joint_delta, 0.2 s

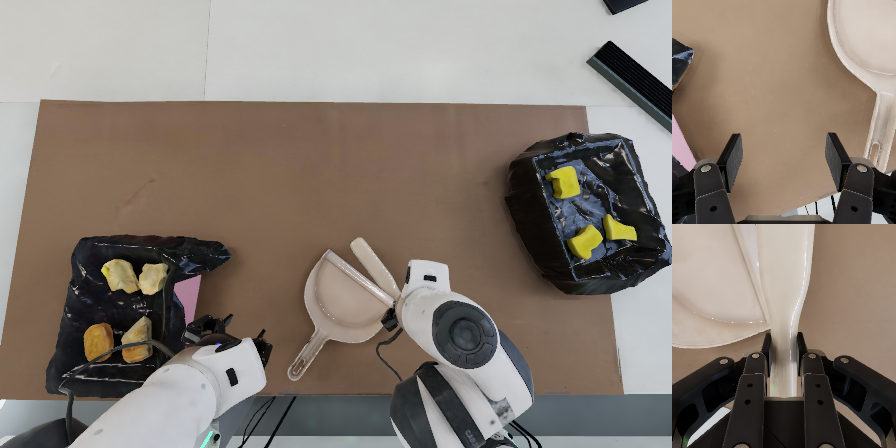R joints 18 -9 13 -138 0 128 -4, 390 -158 102, -2 -5 -100, 61 -79 2, 24. L joints -10 -36 -27 -146 -15 124 3, 354 170 199, 16 -5 -99, -42 -91 -2, 66. Camera 474 6 761, 14 -2 -99, 0 -100 2

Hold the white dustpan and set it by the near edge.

R539497551491527512588477 L542572528578531456527499
